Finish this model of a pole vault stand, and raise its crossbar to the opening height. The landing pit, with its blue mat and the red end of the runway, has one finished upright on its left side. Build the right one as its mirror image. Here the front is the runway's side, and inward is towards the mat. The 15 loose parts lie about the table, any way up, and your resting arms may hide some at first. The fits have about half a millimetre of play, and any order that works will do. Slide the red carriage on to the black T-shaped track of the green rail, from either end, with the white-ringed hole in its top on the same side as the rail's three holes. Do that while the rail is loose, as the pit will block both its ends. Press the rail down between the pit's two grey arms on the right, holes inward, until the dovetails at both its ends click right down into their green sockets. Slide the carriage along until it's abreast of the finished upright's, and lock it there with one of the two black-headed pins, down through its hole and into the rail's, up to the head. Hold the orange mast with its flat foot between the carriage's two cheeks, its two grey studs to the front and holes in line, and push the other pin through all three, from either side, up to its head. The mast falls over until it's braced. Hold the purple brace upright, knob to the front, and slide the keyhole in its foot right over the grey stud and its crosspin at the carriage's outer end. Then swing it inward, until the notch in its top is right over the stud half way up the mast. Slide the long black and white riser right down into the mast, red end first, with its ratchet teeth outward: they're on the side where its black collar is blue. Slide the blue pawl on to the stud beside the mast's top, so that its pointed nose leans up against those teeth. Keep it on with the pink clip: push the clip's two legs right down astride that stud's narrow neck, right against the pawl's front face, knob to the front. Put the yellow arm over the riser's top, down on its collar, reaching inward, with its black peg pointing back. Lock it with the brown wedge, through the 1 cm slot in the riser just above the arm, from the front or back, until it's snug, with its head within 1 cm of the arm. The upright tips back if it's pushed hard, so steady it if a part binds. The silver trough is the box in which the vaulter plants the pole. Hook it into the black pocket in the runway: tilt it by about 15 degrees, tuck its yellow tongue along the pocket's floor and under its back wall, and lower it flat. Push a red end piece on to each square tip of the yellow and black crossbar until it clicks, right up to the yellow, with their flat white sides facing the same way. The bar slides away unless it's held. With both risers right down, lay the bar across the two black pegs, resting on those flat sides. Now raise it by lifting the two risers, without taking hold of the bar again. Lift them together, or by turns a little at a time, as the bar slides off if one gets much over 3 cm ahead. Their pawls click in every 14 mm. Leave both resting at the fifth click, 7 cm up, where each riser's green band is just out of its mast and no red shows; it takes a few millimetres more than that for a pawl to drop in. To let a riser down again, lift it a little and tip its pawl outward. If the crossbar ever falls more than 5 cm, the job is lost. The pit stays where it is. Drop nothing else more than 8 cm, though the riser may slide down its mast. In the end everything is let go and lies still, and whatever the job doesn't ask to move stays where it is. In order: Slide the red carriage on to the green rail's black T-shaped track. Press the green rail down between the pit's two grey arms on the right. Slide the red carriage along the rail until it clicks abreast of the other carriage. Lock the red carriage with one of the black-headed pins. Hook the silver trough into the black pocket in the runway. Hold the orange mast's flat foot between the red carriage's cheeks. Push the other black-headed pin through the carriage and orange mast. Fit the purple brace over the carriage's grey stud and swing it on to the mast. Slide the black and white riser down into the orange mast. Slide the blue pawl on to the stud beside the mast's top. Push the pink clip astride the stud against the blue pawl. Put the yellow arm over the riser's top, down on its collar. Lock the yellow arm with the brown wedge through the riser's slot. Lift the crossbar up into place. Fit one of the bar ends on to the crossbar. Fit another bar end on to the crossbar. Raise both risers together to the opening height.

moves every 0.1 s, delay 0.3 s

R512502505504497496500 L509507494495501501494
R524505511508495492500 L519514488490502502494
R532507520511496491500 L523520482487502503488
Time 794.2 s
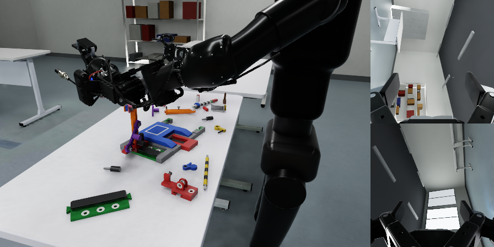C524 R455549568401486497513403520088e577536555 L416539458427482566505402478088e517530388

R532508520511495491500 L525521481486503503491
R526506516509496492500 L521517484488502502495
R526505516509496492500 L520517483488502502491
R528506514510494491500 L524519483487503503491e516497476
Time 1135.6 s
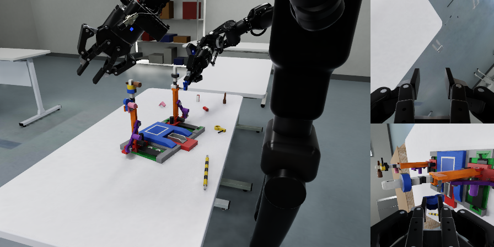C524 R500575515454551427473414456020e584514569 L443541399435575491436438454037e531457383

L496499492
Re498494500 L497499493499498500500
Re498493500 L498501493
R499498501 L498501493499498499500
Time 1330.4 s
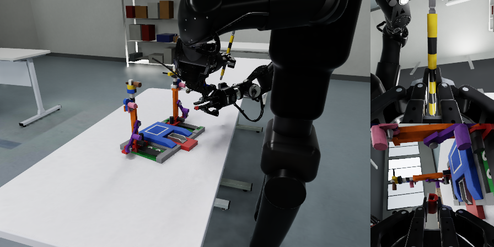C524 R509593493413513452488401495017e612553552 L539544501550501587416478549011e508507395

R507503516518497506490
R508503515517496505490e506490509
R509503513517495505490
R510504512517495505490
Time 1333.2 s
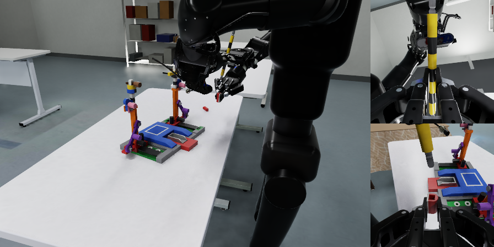C524 R530584503446544429582511444017e611521574 L539544501550501587416478549011e508507395

R500496500e497493501
Re497495501
R499498501
R499498501
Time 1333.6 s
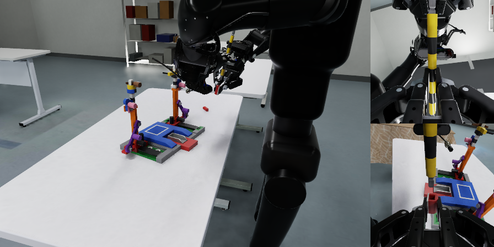C524 R530579503447544428584521450017e611517575 L539544501550501587416478549011e508507395

hold
hold
hold
hold
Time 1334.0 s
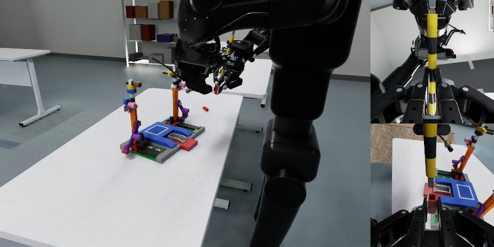C524 R529579503446544428584522451016e610516575 L539544501550501587416478549011e508507395

hold
R501497499
R502494499
R501496500
R500495501
R500493500
R500494500
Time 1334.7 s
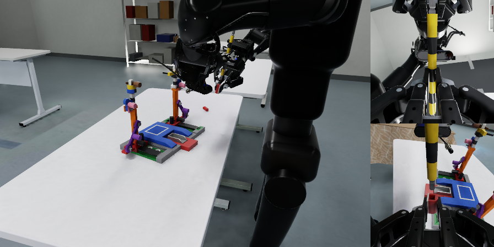C524 R530577503447544428584521451016e611515575 L539544501550501587416478549011e508507395

R500496500
R500496500e497493501
R500495500e496492501
R499494501500499501490
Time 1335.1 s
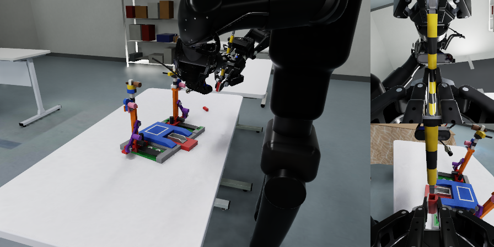C524 R530575503447544428584521451016e611514575 L539544501550501587416478549011e508507395

R499496501
hold
hold
hold
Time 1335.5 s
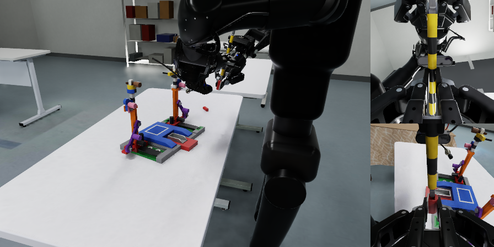C524 R531574502447544427585521451016e611512575 L539544501550501587416478549011e508507395

R499499501
hold
R500498500
R501497499
R500497499
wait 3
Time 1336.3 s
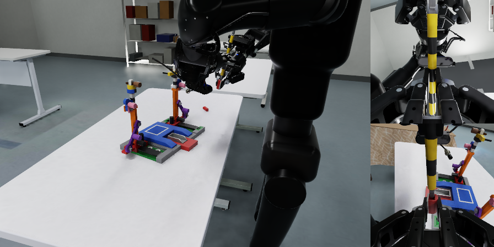C524 R531573503447544427585521451016e611511576 L539544501550501587416478549011e508507395

R500498500
R500497500
R500498500
hold
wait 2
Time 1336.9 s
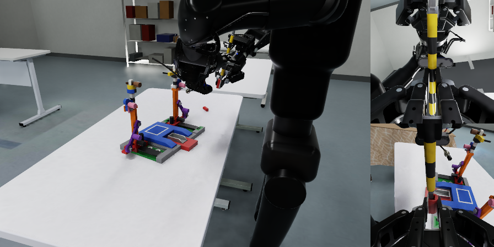C524 R531572503447544427585521451016e611511576 L539544501550501587416478549011e508507395

R500498500
R501497500
R500498500
hold
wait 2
